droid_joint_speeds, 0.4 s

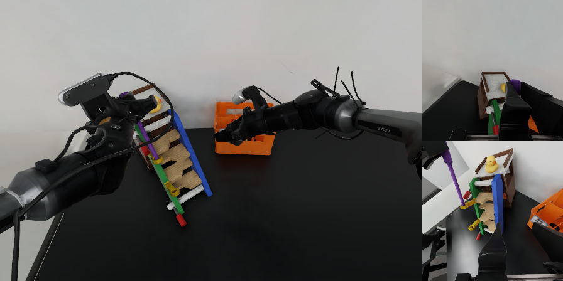R joints 22 117 -83 73 42 -76, 428 17 197, 24 80 -54, 79 -49 -37, 59. L joints -26 81 -48 -75 -38 42, 415 234 324, 95 17 -26, 23 -94 24, 18. Camera 27 36 628, 65 3 -76, -1 -100 -4

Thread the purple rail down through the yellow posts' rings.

[0.00, 0.00, 0.00, 0.00, 0.00, 0.00, 0.40, -0.15, 0.03, 0.20, 0.13, -0.19, -0.28, 0.95]
